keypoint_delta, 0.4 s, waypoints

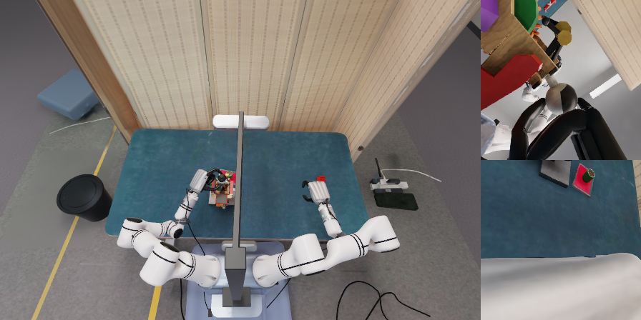R 319 1090 525, -63 71 33, -6 -46 88, 32, tips -25 94 123, -43 120 147, -35 73 84, -48 74 69, -61 80 56. L -85 1027 555, 100 -1 -3, 2 -64 77, 44, tips 30 87 120, 52 127 139, 44 73 82, 57 75 69, 70 80 55. Camera 1303, 1 84 54, 100 -1 0

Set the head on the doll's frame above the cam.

R500500500501503496500498504t500501499i500500500 L501510502499528466500472534t500500500i500500500
